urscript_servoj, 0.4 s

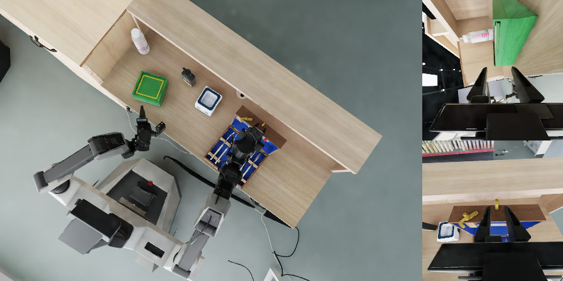R joints 7 129 -105 -10 -14 4, 620 -310 297, 92 -14 -37, -15 -99 1, 27. L joints -34 155 -64 -76 67 79, 461 187 76, 81 55 -21, -23 -4 -97, 49. Camera 355 -239 1499, 10 6 -99, 51 -86 0
servoj([0.1139, 2.2469, -1.8378, -0.1660, -0.2446, 0.0617]) # right
rq_move(190) # right
servoj([-0.5928, 2.6980, -1.1232, -1.3181, 1.1717, 1.3718]) # left
rq_move(137) # left

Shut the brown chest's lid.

servoj([0.1044, 2.2984, -1.9208, -0.1335, -0.2352, 0.0553]) # right
rq_move(192) # right
rq_move(134) # left
